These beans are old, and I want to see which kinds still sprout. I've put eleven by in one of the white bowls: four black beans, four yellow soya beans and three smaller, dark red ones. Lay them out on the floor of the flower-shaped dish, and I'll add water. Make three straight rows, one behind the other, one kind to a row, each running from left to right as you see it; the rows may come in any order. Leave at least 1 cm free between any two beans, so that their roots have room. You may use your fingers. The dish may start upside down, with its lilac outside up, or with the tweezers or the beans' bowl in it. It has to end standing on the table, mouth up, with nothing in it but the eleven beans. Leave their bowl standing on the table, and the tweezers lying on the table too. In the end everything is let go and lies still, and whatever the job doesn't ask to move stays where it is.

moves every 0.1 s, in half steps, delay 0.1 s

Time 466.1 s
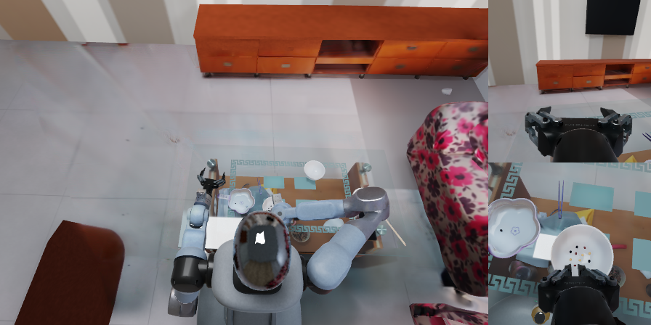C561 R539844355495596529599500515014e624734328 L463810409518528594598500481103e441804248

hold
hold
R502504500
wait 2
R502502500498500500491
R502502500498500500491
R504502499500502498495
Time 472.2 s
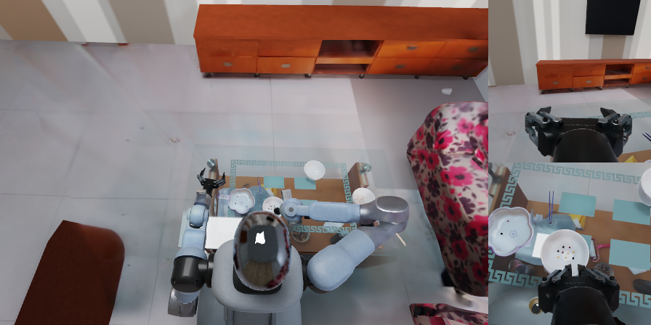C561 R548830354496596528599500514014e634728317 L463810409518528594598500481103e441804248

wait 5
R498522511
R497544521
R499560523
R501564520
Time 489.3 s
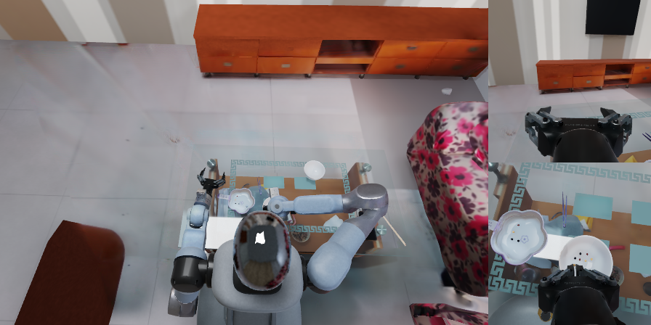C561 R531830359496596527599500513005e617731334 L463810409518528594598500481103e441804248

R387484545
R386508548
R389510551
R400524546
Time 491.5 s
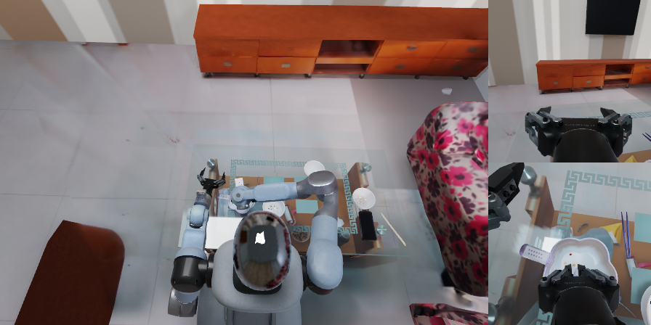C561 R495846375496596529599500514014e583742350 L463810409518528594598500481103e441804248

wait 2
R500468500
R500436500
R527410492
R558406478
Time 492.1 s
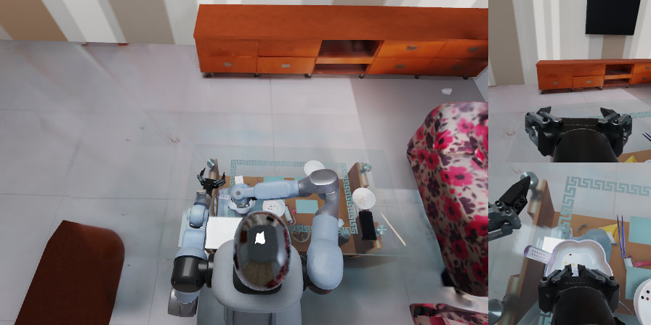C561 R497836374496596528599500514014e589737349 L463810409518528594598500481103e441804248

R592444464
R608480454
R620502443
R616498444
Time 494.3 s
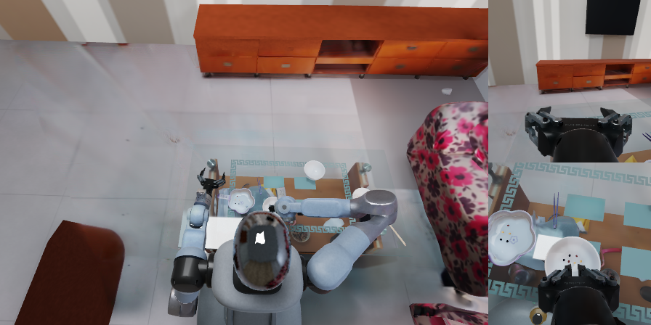C561 R542840361495596529599501515014e628732324 L463810409518528594598500481103e441804248

R502528501e498524499
R500516500e501520496
R500514500
R502508501
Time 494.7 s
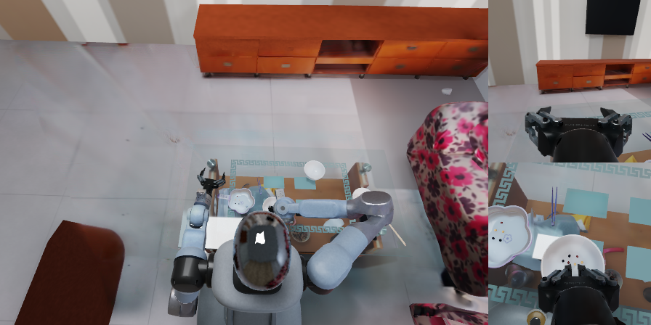C561 R543844361496596529599500514014e627735324 L463810409518528594598500481103e441804248

R500504502
hold
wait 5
R500502500500500500492
R500502500500500500492
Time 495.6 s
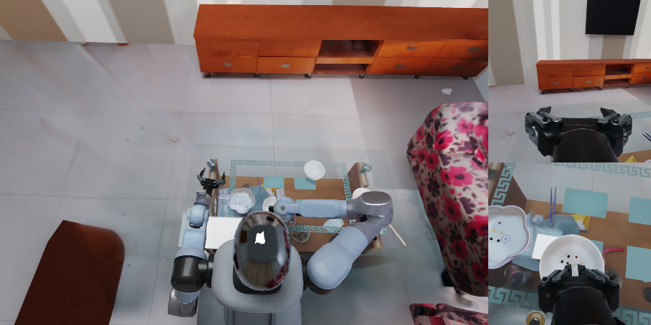C561 R543844361496596529599500514010e627735324 L463810409518528594598500481103e441804248

R498500499500500500495
hold
hold
hold
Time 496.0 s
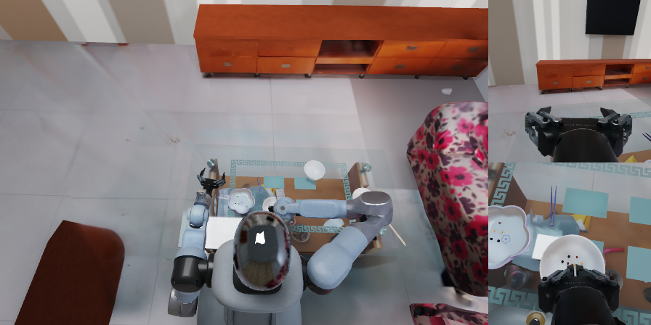C561 R543845361496596529599500514005e627734324 L463810409518528594598500481103e441804248

R500470500500500500506
R500440500
R472412513
R446404517
R406440528e437502564
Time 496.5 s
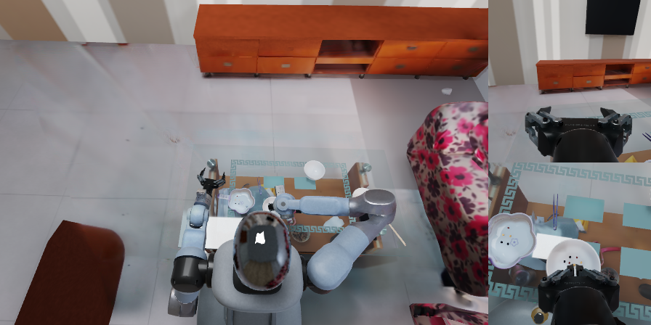C561 R538830361496596527599500513005e623732328 L463810409518528594598500481103e441804248

R384482538e406524582
R379508535
R384510540
R398524537
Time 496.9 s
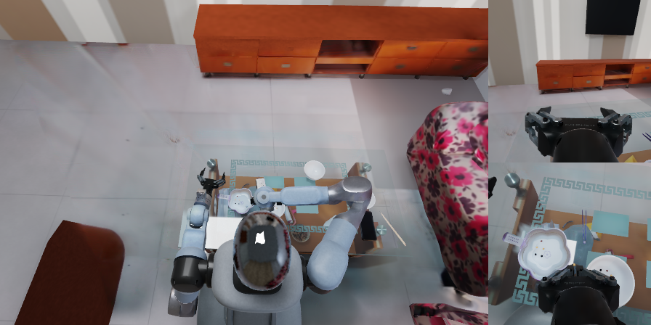C561 R513829368495596528599500515005e605735342 L463810409518528594598500481103e441804248

R410538536
R448544525e438512523
R481542515e468504512
R502524510
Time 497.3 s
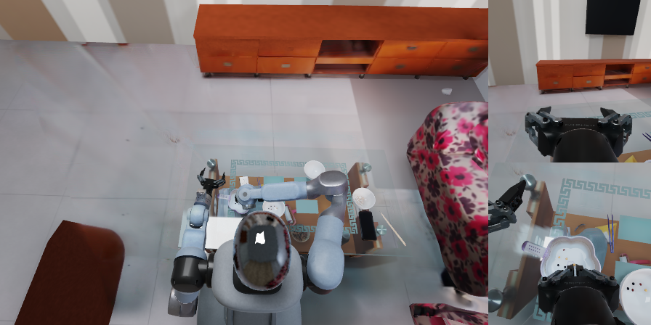C561 R501837372495596528599500514005e591739348 L463810409518528594598500481103e441804248

R501506506
hold
hold
R498522509
R495544515
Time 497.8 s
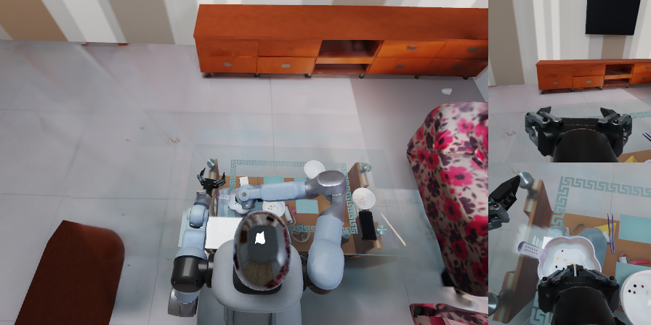C561 R500839374495596529599501514005e590740349 L463810409518528594598500481103e441804248

R500544510
R503528505
R500514502
R500510500
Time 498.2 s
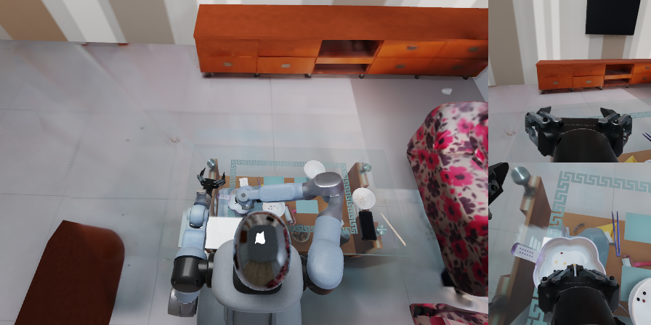C561 R501845375496596529599500514005e589742348 L463810409518528594598500481103e441804248

R498504500500500500514
R500502500500500500509
R500500500500500500505
hold
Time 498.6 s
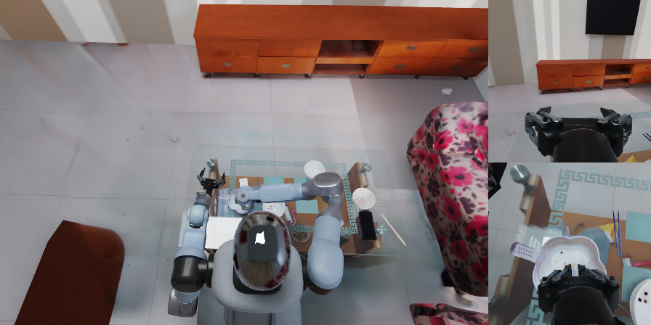C561 R501846375496596529599500514014e589742348 L463810409518528594598500481103e441804248

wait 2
R500470500
R500438500
R523412494
R553406481
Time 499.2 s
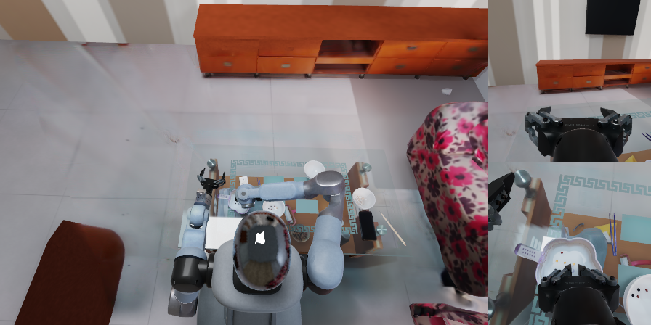C561 R503836374496596528599500514014e594738347 L463810409518528594598500481103e441804248

R587442467
R603478457
R617500448
R615500446
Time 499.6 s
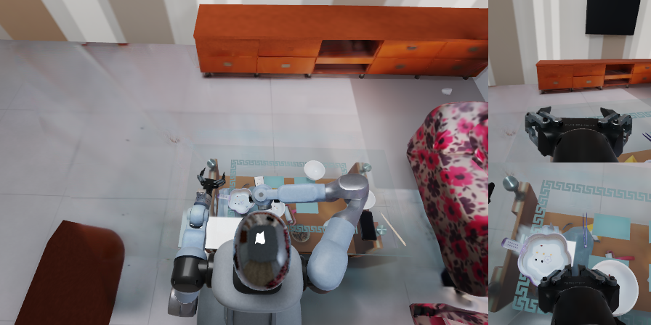C561 R524829367496596529599500513014e612731337 L463810409518528594598500481103e441804248

R607500450
R600500454
R570498467
R545498475
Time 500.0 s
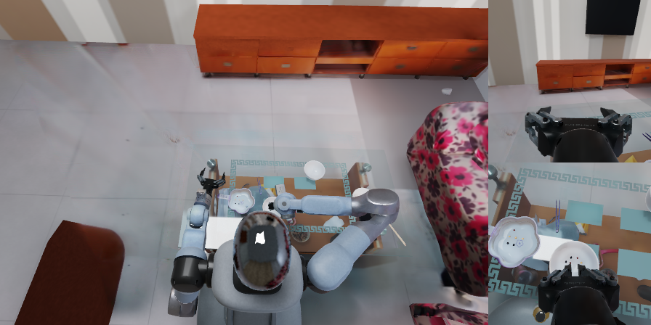C561 R545830359496596529599500514014e630728323 L463810409518528594598500481103e441804248

R518496490
R505498497
hold
hold
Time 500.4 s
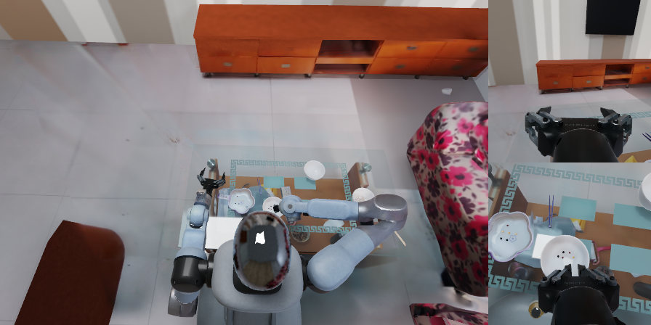C561 R547830357496596529599500514014e633727319 L463810409518528594598500481103e441804248

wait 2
R499522513
R498546525
R502562524
R501562522
R503546512
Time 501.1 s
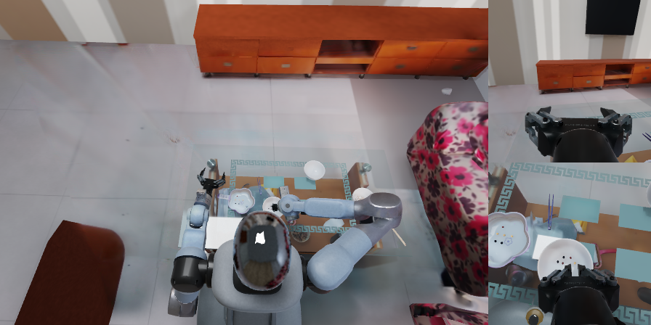C561 R546840362495596529599501515014e631731321 L463810409518528594598500481103e441804248

R505526503e498522499
R502516500e501518494
R502514500
R504508501
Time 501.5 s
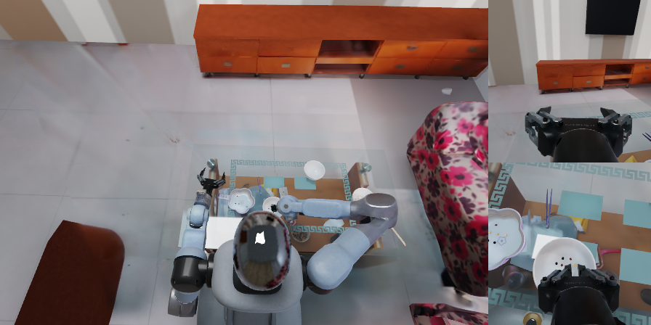C561 R546844362495596529599500514014e630734321 L463810409518528594598500481103e441804248

R500504502
hold
hold
R500502500500500500491
R500502500500500500491
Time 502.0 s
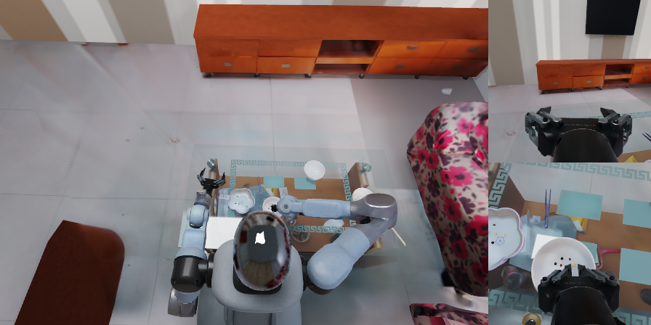C561 R546844363496596529599500514010e630734321 L463810409518528594598500481103e441804248

R500502500500500500495
hold
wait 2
R500472500500500500506
R500444500
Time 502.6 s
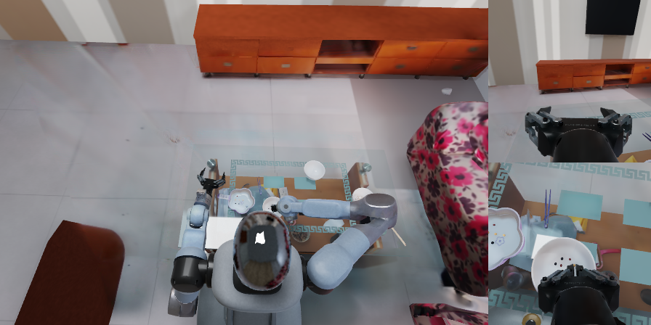C561 R547843362496596528599500514005e629733322 L463810409518528594598500481103e441804248

R474414510
R448404514
R407440524e443504563
R388482531e415528582
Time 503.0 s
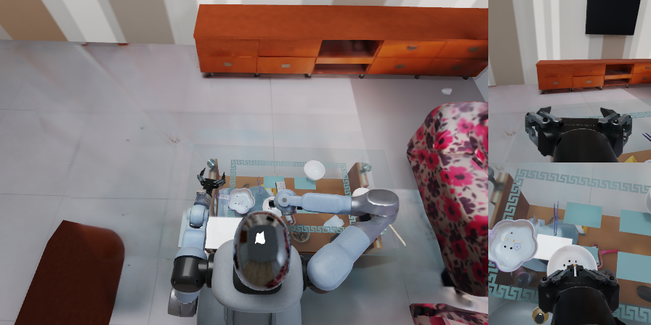C561 R537827365496596529599500514005e623731328 L463810409518528594598500481103e441804248

R381508526
R386508531
R400524530
R416540528
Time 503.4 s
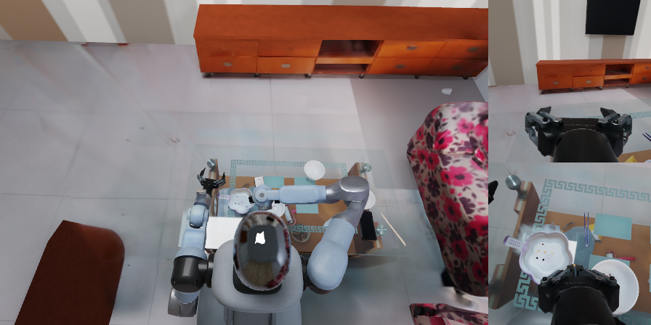C561 R512830370495596529599501515005e605736342 L463810409518528594598500481103e441804248

R455544519
R484540510e470498513
R501522504e488488509
R503502505
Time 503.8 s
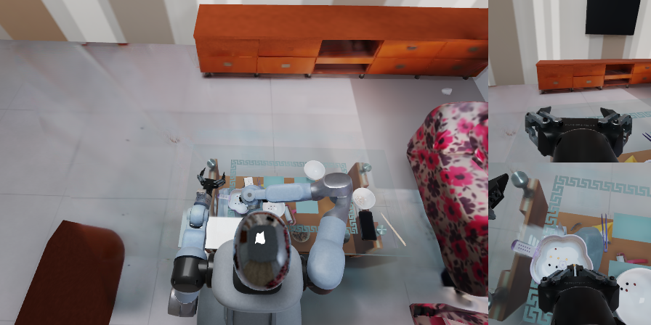C561 R506838372495596528599500514005e596739346 L463810409518528594598500481103e441804248

R501496504
hold
hold
hold
hold
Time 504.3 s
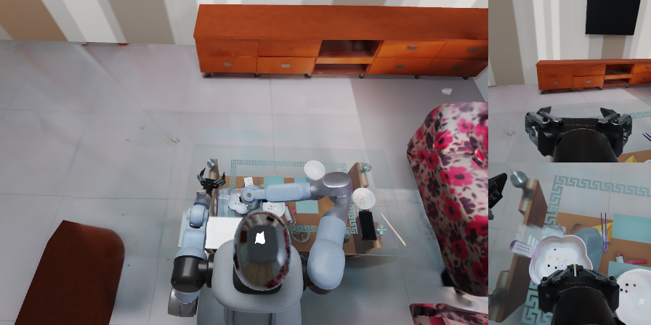C561 R506838373496596529599500514005e595739347 L463810409518528594598500481103e441804248

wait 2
R500522508
R497544515
R502544510
R503530503
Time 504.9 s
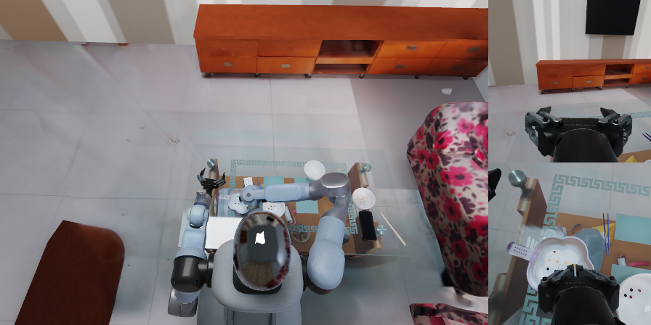C561 R506844375495596529599500514005e594740347 L463810409518528594598500481103e441804248

R500518502
R500512498
R500506498500500500514
R498504500500500500509
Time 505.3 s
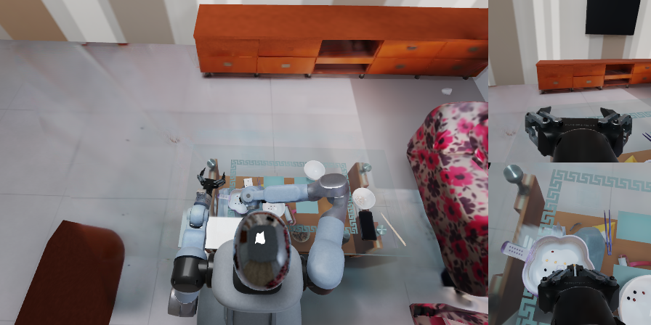C561 R506846375496596529599500514008e594742347 L463810409518528594598500481103e441804248

R498504500498500500505
hold
hold
hold
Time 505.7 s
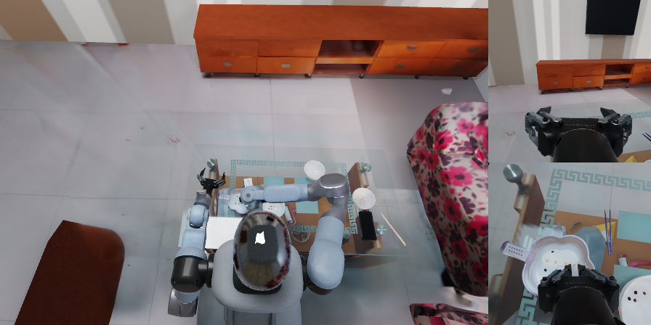C561 R506846375495596528599500514014e594741347 L463810409518528594598500481103e441804248

R500474500
R500448500
R518418496
R536404485
R569436469
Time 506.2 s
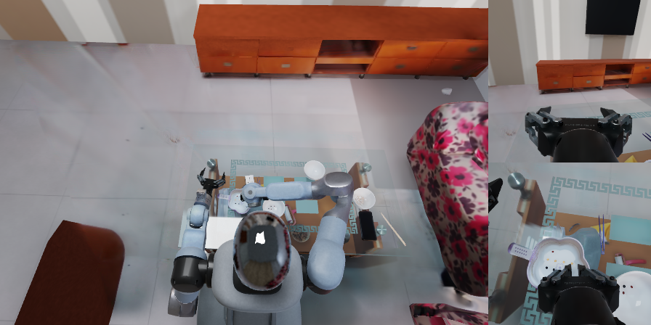C561 R510832373496596528599500513014e601736344 L463810409518528594598500481103e441804248

R590472456
R604498443e595472440
R598498444e591474433
R595500449
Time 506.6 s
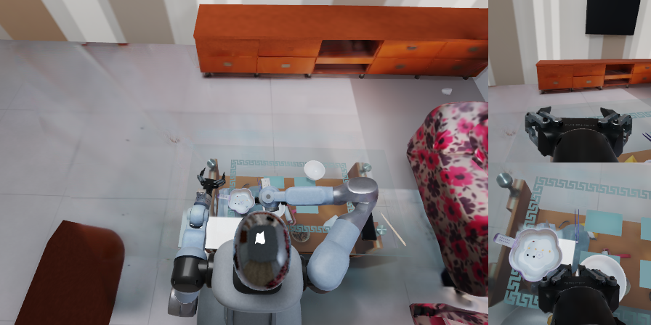C561 R530829365496596529599501514014e618730334 L463810409518528594598500481103e441804248

R587502453
R560500465
R537500475
R516498488
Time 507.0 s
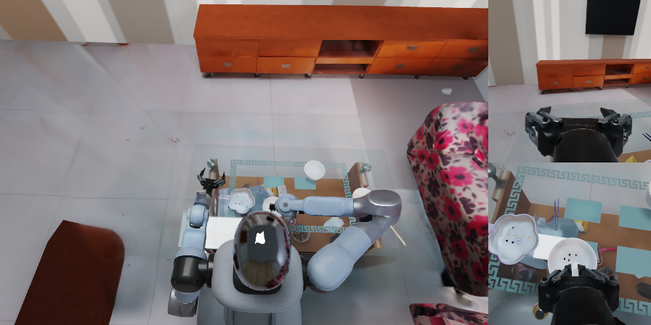C561 R544830358495596528599501514014e630727322 L463810409518528594598500481103e441804248

R505498495
hold
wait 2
R496520517
R494544536
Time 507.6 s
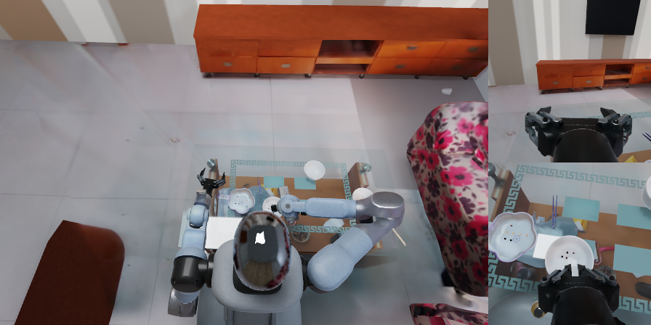C561 R544830358495596529599501515014e630728322 L463810409518528594598500481103e441804248

R500562541
R503564538
R505548521
R506528507e496524499
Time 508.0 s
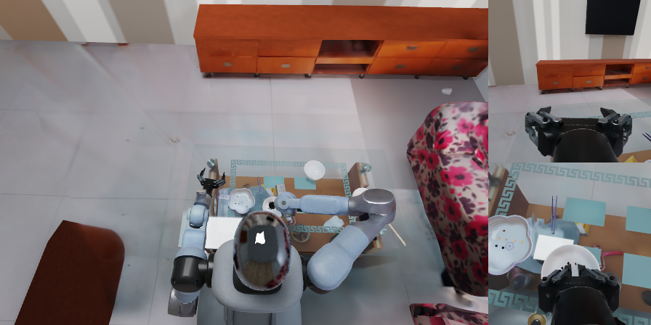C561 R543841366495596528599501514014e627732325 L463810409518528594598500481103e441804248

R502518500e499520496
R502514500
R502508501
R500504502
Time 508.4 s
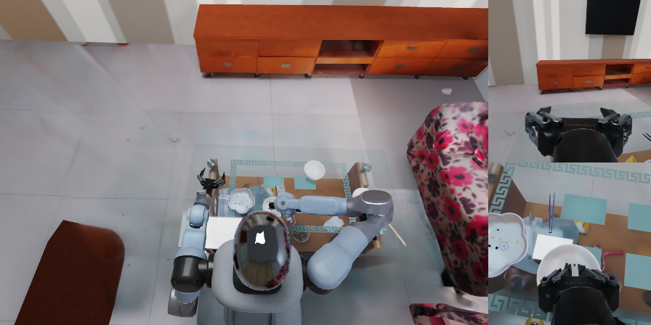C561 R543844366495596528599501514014e627734325 L463810409518528594598500481103e441804248

hold
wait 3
R500502500500500500491
R502502500500500500491
R501502498500500500495
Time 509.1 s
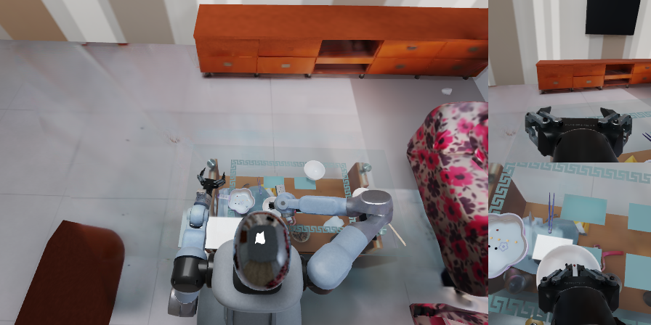C561 R543844366495596528599501514004e627734325 L463810409518528594598500481103e441804248

hold
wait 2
R500468500
R500436500
R465410517
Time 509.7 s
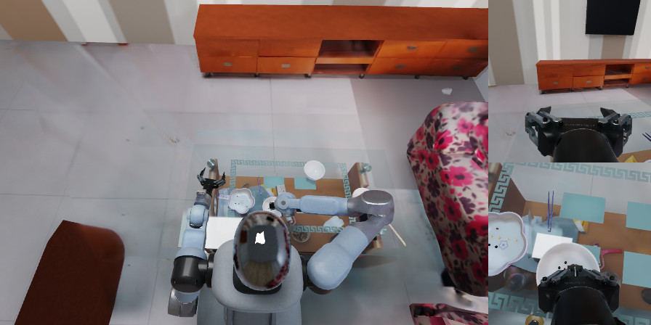C561 R544839365496596527599500514004e626733326 L463810409518528594598500481103e441804248

R435408522
R395444533e428508569
R378484539e400528581
R374508534
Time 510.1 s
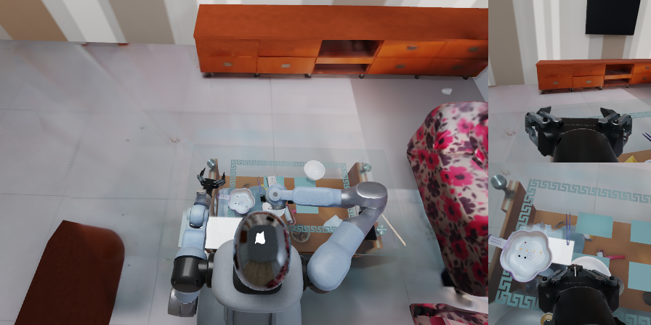C561 R525828370495596528599501515004e615731336 L463810409518528594598500481103e441804248

R378508539
R390522538
R402536538
R444544526
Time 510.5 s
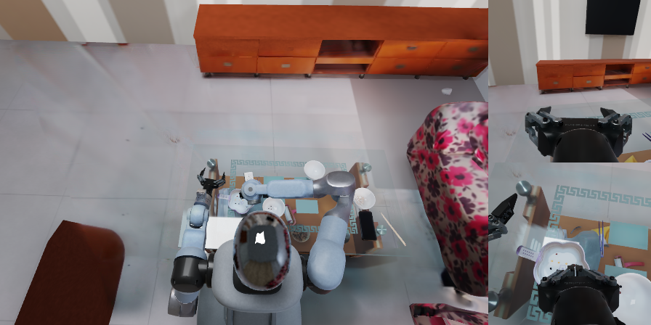C561 R501832376495596528599501515004e595737347 L463810409518528594598500481103e441804248

R477542516
R499526506
R498506500
R497498503
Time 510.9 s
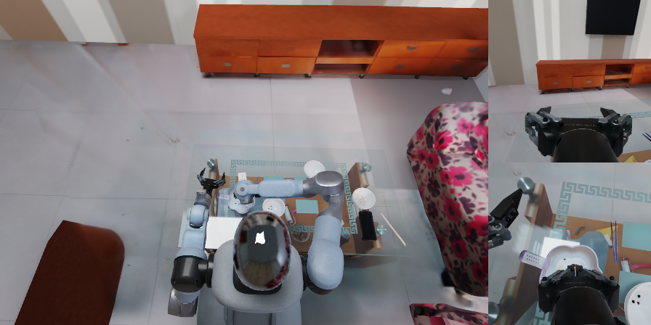C561 R499838378496596528599500514004e588741349 L463810409518528594598500481103e441804248

R497498503
R497498503
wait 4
R500522508
R498544517
R504544507
R504530501
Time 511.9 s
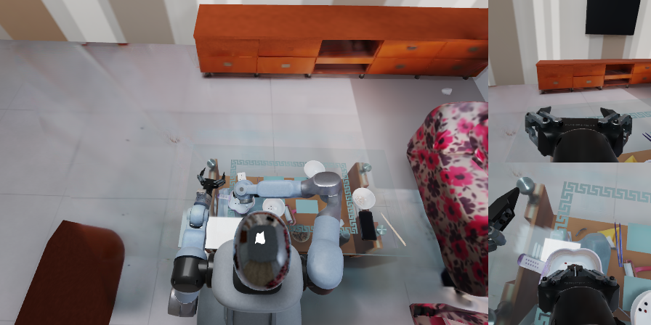C561 R498843381495596529599501514004e587743349 L463810409518528594598500481103e441804248

R502518500
R501514498
R501508498500500498510
R501504498500500498510
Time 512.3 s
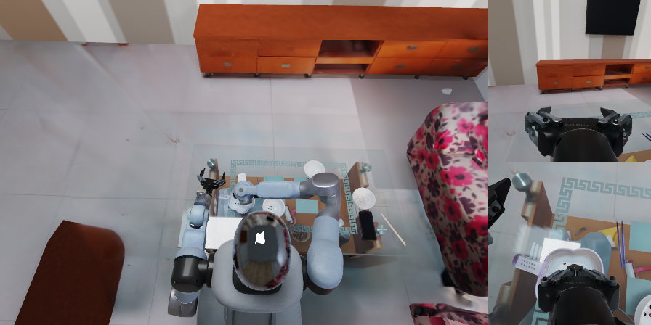C561 R498846381495596529599501514005e586744349 L463810409518528594598500481103e441804248

R503502497500500500508
R503502497
R503504497
R501502496
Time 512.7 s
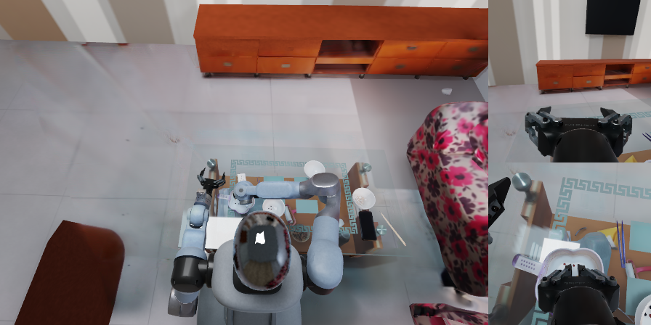C561 R498846381495596529599500514013e586744349 L463810409518528594598500481103e441804248

hold
R500470500
R502440500
R521412493
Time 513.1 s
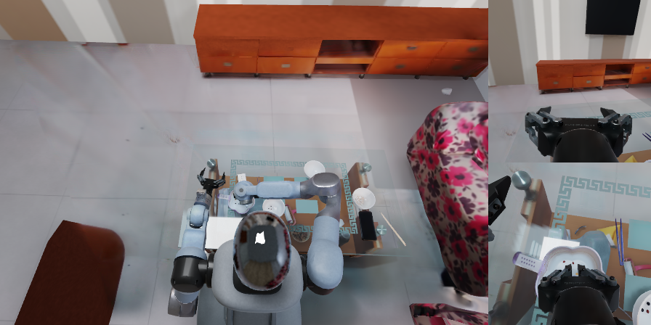C561 R499839380496596528599500514013e591741348 L463810409518528594598500481103e441804248

R543404475
R576440455
R593476441
R607500431
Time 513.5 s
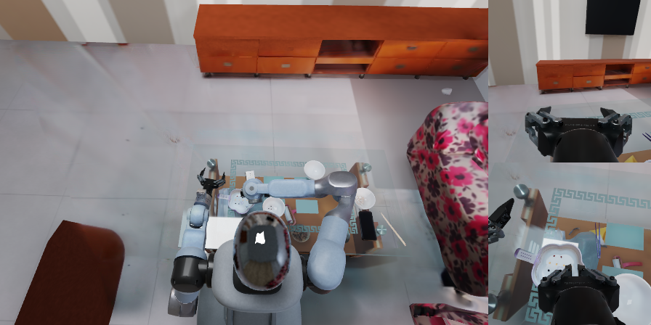C561 R514829373496596529599500513013e604734343 L463810409518528594598500481103e441804248

R601500433
R596500436e589474434
R590500438e582474429
R564498456
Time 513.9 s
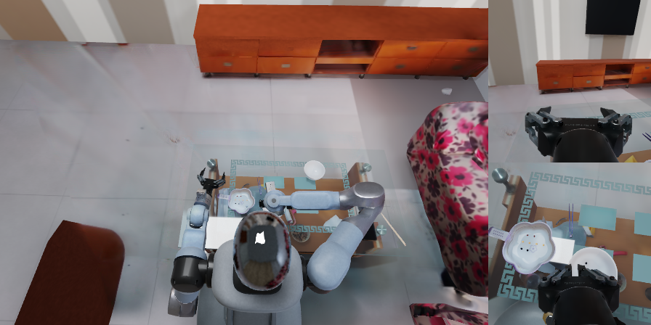C561 R535830360496596529599500514013e622731331 L463810409518528594598500481103e441804248

R540500468
R516498488
R505498497
R499496502
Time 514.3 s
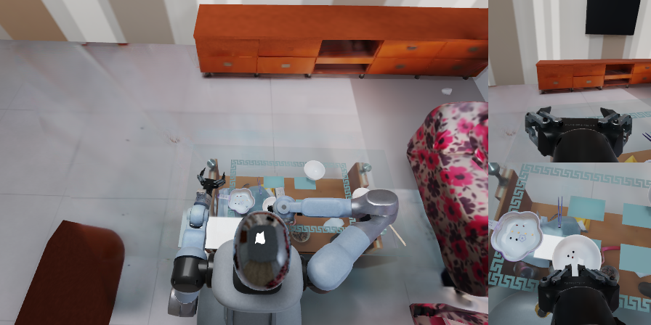C561 R540830356495596528599500514013e628730324 L463810409518528594598500481103e441804248

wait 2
R496520519
R495544538
R498562544
R502564543
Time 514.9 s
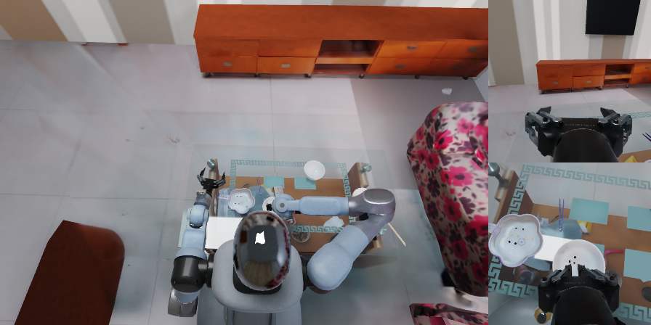C561 R538836362495596529599501515013e626732326 L463810409518528594598500481103e441804248

R504548524
R506528507
R500518500
R500516500e498518499
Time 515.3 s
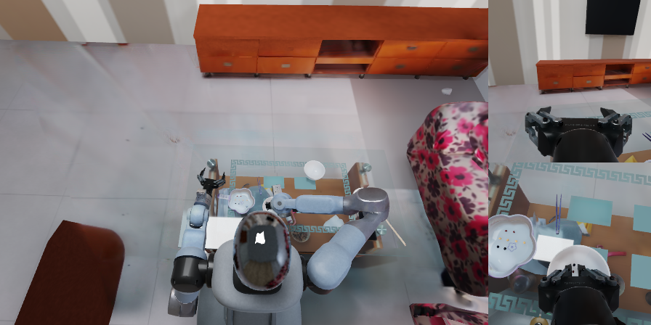C561 R539843365495596529599501515013e624735328 L463810409518528594598500481103e441804248

R500510500e500514498
R502504501
R504502501
R502502501
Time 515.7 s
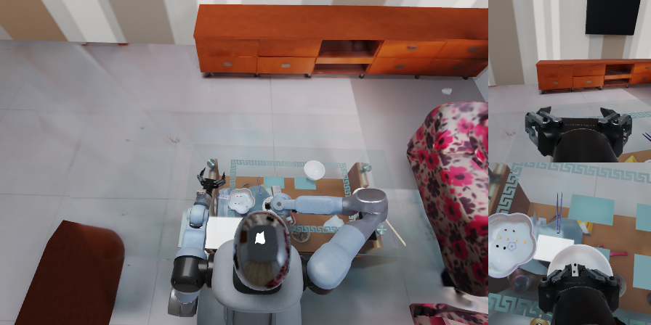C561 R539844365495596529599501515013e624736328 L463810409518528594598500481103e441804248

R502502501
R502502501
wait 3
R502502500500500500492
R502502500500500500492
hold
hold
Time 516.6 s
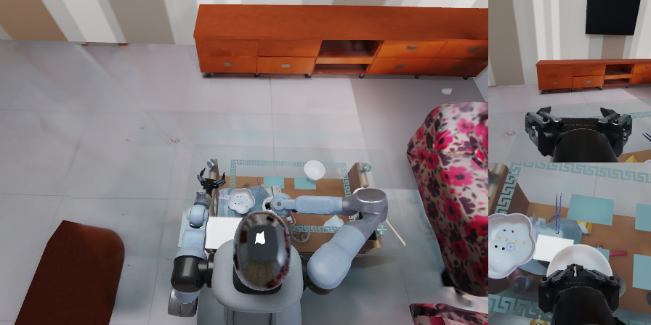C561 R539844365495596529599501515006e624736327 L463810409518528594598500481103e441804248

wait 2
R500474500500500500506
R500446500
R473414506
R450402506
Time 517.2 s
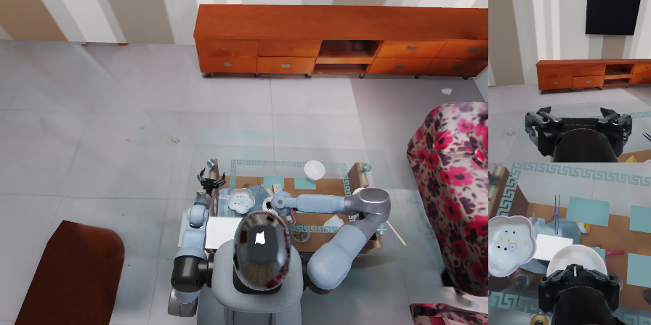C561 R539836365497596527599500513006e622734329 L463810409518528594598500481103e441804248

R411436507
R387476508
R380502504
R383508507
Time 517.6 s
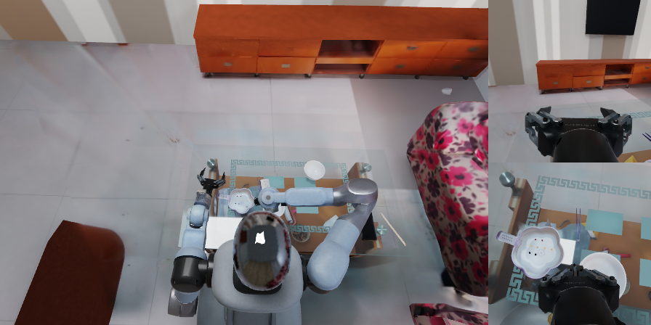C561 R518828366495596529599500514006e609734340 L463810409518528594598500481103e441804248

R399524508
R416540510
R454544507
R481538505e468498512
